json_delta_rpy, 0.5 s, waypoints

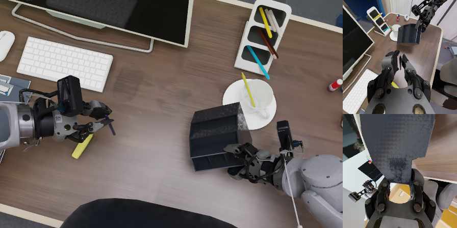R 351 -114 197, 19 66 -72, -58 -52 -63, 49. L 343 175 327, 41 -80 -43, -89 -46 0, 6. Camera 190 -4 1034, 27 7 -96, 25 -97 0

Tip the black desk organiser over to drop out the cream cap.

{"right": {"position": {"x": -26.8, "y": -67.8, "z": -55.1}, "rotation": {"roll": -3.4, "pitch": -35.3, "yaw": 16.2}, "grip": 0.05}, "left": {"position": {"x": -0.4, "y": -0.3, "z": -1.1}, "rotation": {"roll": -0.2, "pitch": 0.3, "yaw": -0.5}, "grip": 0.00}}
